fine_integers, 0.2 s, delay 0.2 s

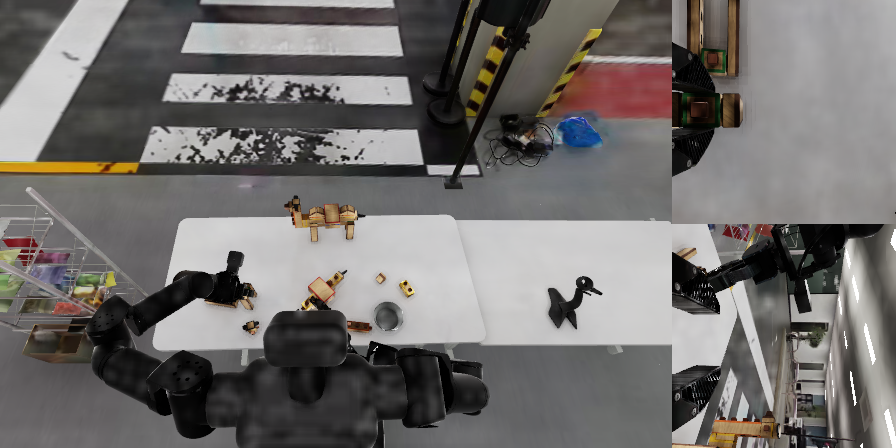R 320 29 247, 77 64 -1, 64 -77 1, 47. L 426 268 126, 31 -7 -95, -20 -98 1, 31. Camera -94 -38 1429, 53 -4 -85, -4 -100 2
32012,2851,24651,-18302,-6698,-18217,4718,42636,26842,12640,30441,-3022,4928,3107

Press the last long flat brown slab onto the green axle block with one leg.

32008,2839,24638,-18311,-6694,-18233,4798,42349,25652,12199,30515,-3014,4876,1677
